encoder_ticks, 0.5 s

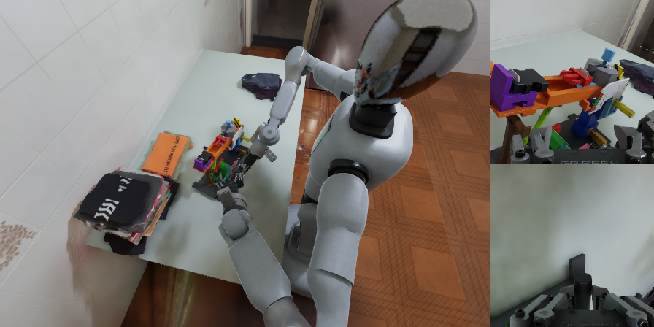R joints 10 52 -90 115 -34 -19 -19, 400 53 82, 39 62 -68, 9 71 70, 18. L joints -2 3 70 -129 -83 5 14, 383 106 269, 48 -79 -38, -74 -60 30, 67. Camera 134 540 1041, 21 -53 -82, -93 -38 0
2157,2636,1028,3351,1660,1827,1828,18,2025,2080,2840,580,1103,2100,2210,67

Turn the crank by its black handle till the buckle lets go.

2131,2633,1026,3328,1640,1832,1849,0,2025,2080,2840,580,1103,2100,2210,67
